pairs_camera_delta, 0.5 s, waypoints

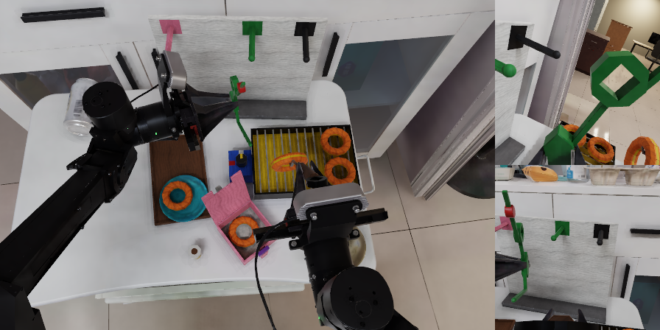R 80 8 519, -16 -90 41, 99 -15 8, 16. L -30 -102 623, 95 -29 12, 29 69 -66, 18. Camera 761, 0 -38 -93

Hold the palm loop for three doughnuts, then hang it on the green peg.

R: position x=-45 y=-9 z=-61 rotation rx=-2.0 ry=-1.6 rz=-7.8 grip=-16 | L: position x=+0 y=+0 z=+0 rotation rx=-0.1 ry=+0.0 rz=+0.0 grip=-18
